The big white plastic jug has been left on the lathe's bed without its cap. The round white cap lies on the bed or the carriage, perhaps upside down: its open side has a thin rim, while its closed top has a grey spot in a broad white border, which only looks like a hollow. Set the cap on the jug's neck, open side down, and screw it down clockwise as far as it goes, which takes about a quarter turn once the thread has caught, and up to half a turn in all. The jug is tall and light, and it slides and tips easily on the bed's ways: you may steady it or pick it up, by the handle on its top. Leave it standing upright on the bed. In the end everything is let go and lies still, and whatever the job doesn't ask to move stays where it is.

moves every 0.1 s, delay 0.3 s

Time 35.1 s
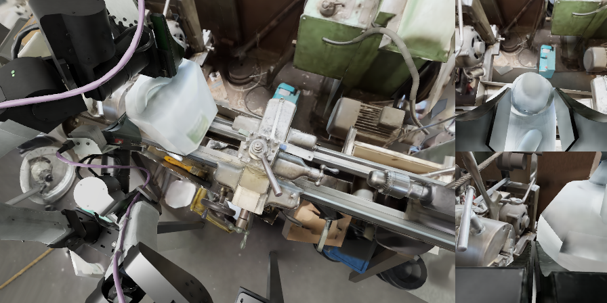C571 R422608312506478597600499494000 L456588334539541583590502456050

R503499500 L498514486495533504490
R503499500 L497512485496533504490
R503499500 L496512484496533504490
R503499500 L496513483496533504490
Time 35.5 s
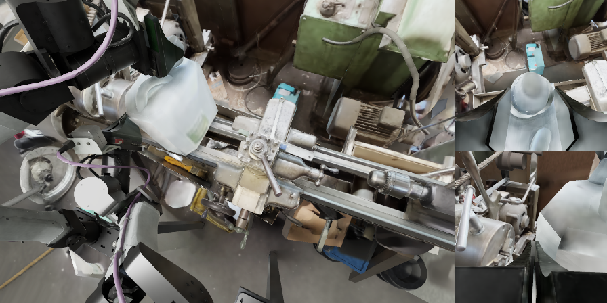C571 R423608312506478598600499494000 L456588334558542570576501435050

R503499500 L496513483496533504490
R503499501 L495513484496532504490
R504498501 L495513486496532504490
R504498500 L493514486496532504490
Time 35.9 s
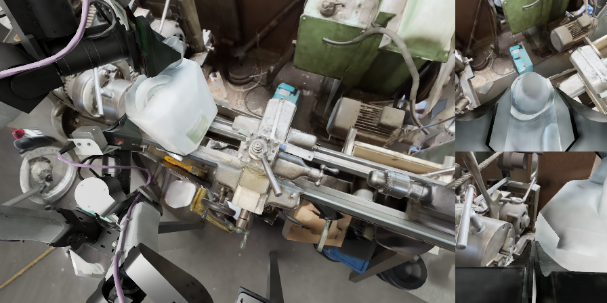C571 R422608312504478598600498495000 L456588333574542552558500418050

R504498500 L492514486496531504490
R504498501 L491514487497530503490
R504498500 L490514488497527503490
R505498500 L489513490497525503490
